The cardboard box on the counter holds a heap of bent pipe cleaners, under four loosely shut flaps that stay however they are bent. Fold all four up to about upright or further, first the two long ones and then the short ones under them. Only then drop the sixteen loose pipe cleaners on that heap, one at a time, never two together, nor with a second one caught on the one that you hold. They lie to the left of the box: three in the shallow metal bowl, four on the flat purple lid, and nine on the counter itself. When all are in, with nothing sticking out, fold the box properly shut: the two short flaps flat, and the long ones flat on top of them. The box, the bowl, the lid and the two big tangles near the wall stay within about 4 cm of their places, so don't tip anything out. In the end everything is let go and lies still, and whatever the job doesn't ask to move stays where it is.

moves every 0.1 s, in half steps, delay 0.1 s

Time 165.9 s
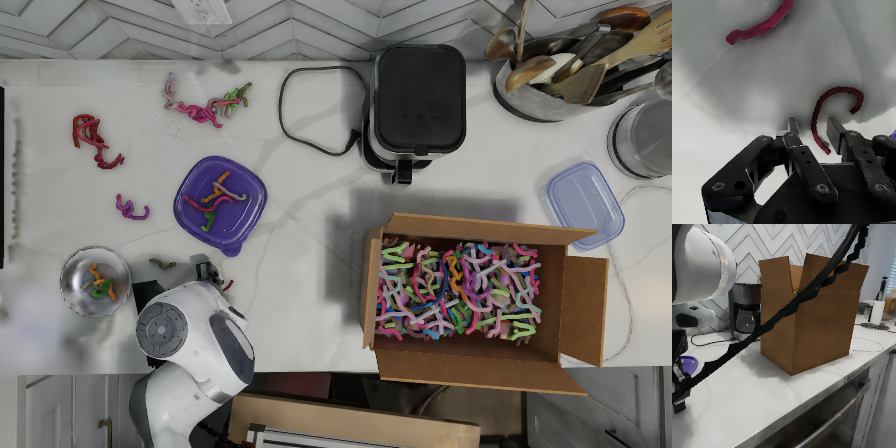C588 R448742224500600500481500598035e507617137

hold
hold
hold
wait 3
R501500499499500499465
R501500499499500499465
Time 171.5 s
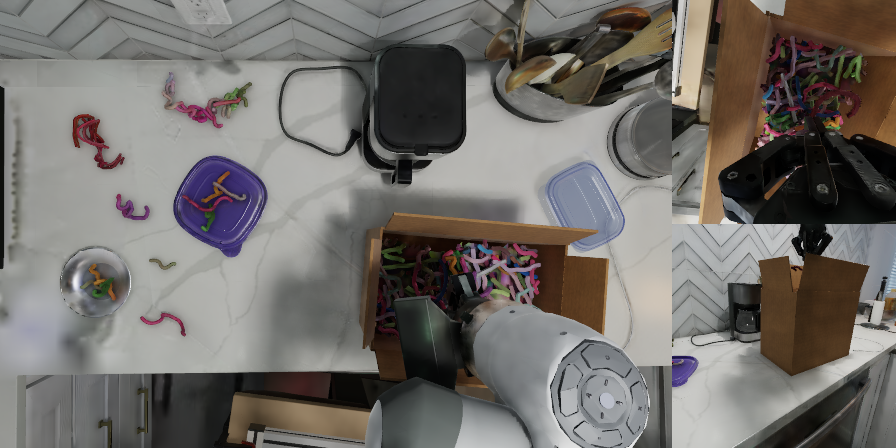C588 R545668225498600498484502599003e516612110

R545560511504494496498
R540552511507494496498
R535548510507494496498
R534542508507496496498
R531536508507496496498
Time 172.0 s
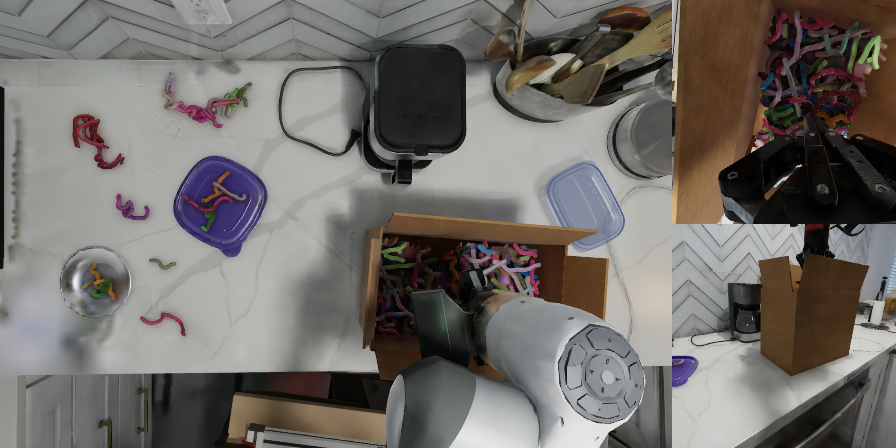C588 R551677225498600497484502599003e517612111

R528532508504494496498
R527528507504494496498
R527526510504494496498
R527526510507494496498
R527526510507494496498
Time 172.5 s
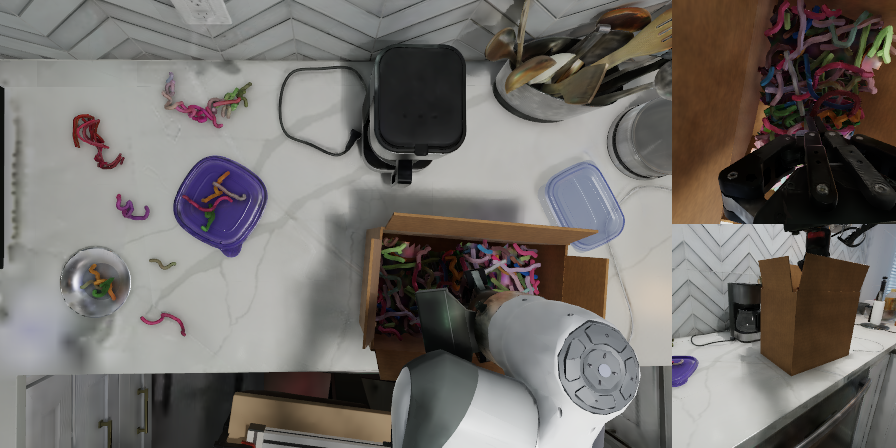C588 R553681225498600497484503599003e517612111

R523522508506496497498
R521516507504496496498
R518512510506496497498
R518510510507494496498
R518510510507494496498
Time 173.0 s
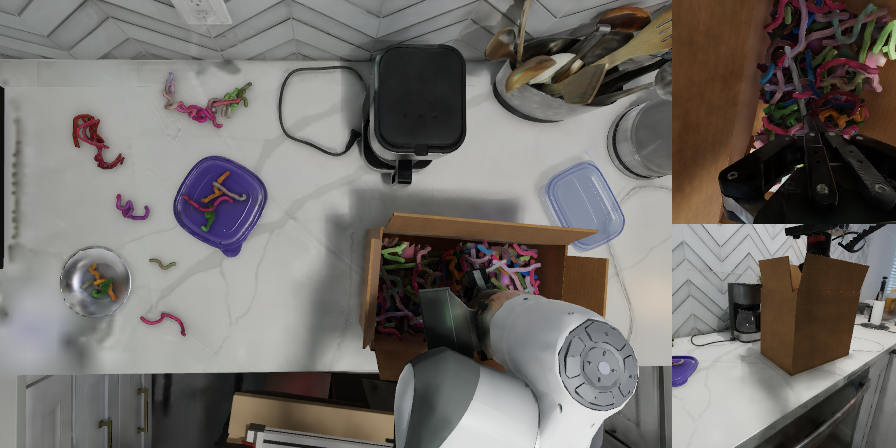C588 R554683225498600497484502599003e517612111

R517508508506494497498
R513508504503496497498
R509504503
hold
hold
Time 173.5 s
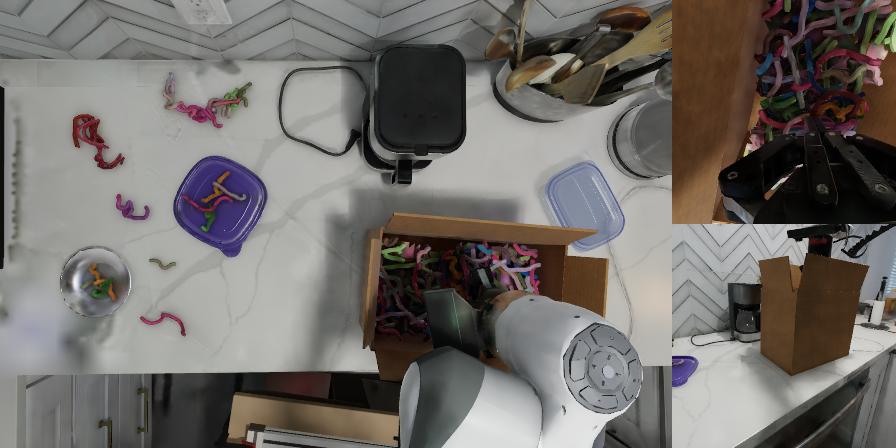C588 R556685226499600500482500598003e517612111

hold
hold
hold
hold
hold
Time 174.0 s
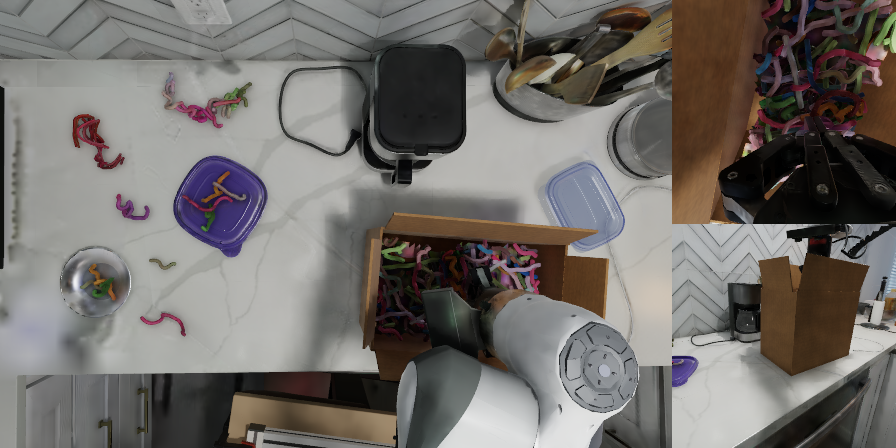C588 R556685226500600500481500598003e517612111

R467462496500502500540
R435426492500500500540
R408390488500498500539
R394366482499498501529
R384362481500496503520
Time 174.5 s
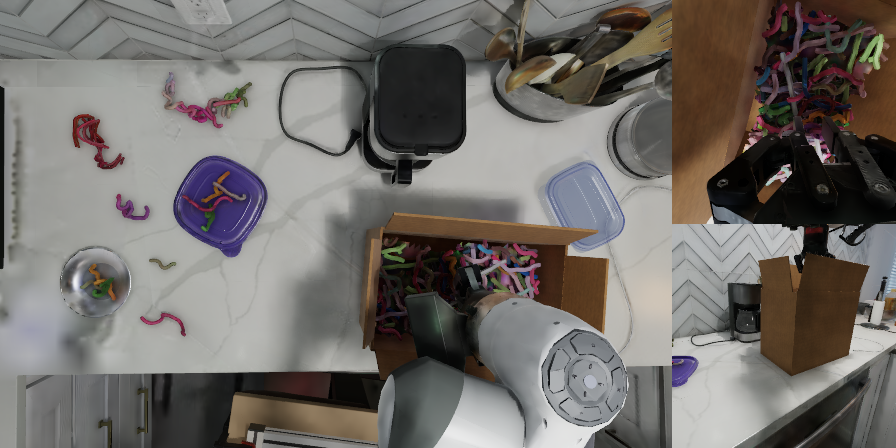C588 R549676226502600500478500598029e515612109

R381368481499494504510
R384398484497494506500
R390426487496494507500
R395448490496496507500
R419466491496498507500
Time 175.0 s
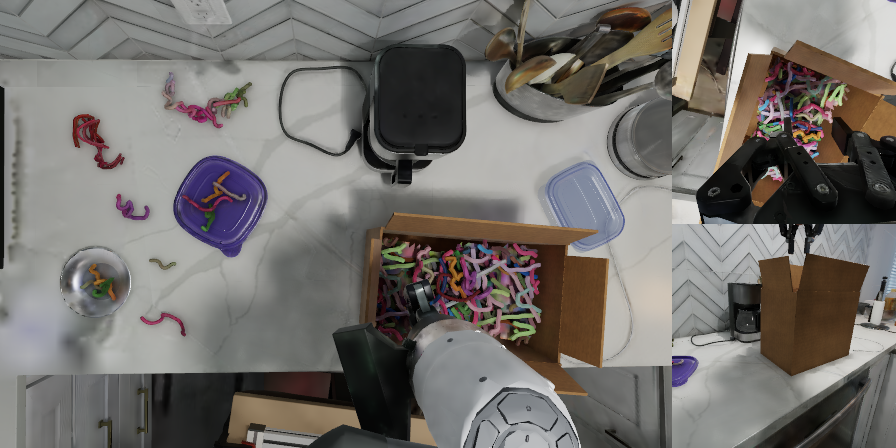C588 R529656223503600502471499596044e512613105

R418478489496498507500
R409486487496498507500
R397490482496498507500
R411490482496498507500
R411498480497498506500
